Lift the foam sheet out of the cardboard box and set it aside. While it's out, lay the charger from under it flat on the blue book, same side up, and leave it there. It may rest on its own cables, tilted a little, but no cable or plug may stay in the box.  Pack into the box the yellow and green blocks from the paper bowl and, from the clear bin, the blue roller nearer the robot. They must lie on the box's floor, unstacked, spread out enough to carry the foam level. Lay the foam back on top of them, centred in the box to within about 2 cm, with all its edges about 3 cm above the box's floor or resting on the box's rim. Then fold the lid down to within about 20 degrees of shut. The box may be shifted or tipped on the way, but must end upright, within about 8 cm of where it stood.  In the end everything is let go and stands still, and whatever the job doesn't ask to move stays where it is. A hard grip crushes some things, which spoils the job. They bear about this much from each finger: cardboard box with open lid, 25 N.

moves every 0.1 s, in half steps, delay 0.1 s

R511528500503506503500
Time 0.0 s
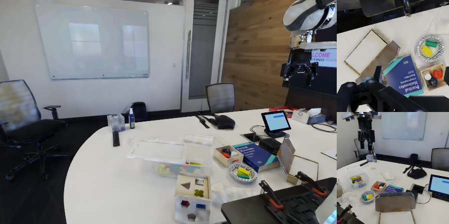C520 R651539439506598480400506501088e640454333

R524556501506512506500
R534578503509516508500
R540590502509520511500
R538594504510522513500
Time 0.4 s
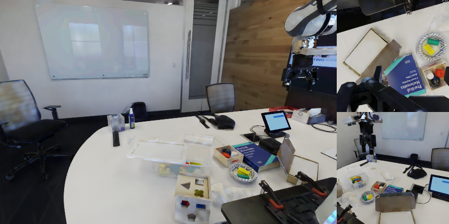C520 R655547439503598483400504506088e640454334

R537592505510522513500
R537590508511522511500
R537590508513522513500
R537590508513522513500
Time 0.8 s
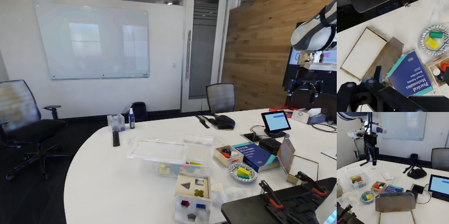C520 R660559439497599487401499516088e641454336

R538590507510522513500
R540592508510520513500
R540590508511518511500
R541592510511518511500
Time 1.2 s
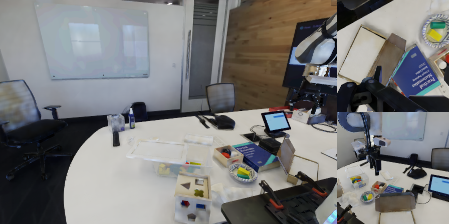C520 R666574440489599493404492528088e643454341

R543594508511518511500
R545592508511518511500
R548594508510518510500
R548594508510518510500
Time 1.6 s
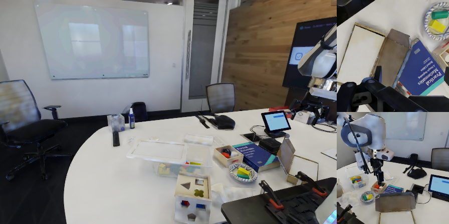C520 R671587440483598500408484537088e644455349

R548594508510516507500
R551596508510516507500
R551598508510518507500
R554596508510518507500
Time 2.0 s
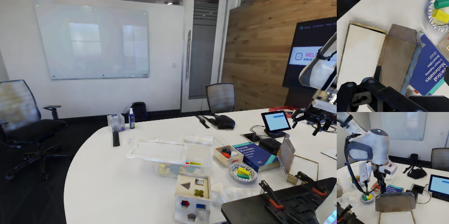C520 R676600441477597507414477545088e645458361

R557596508509516506500
R557596514509516506500
R555596518510516507500
R555598521510516507500
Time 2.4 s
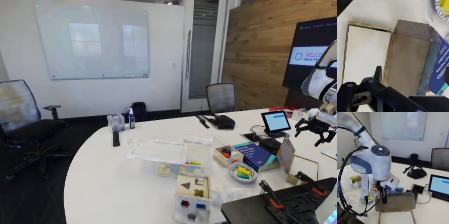C520 R681611439474596513419471551088e647462371

R555600521510516507500
R554596522510516504500
R544574521509512503500
R538564521507510501500
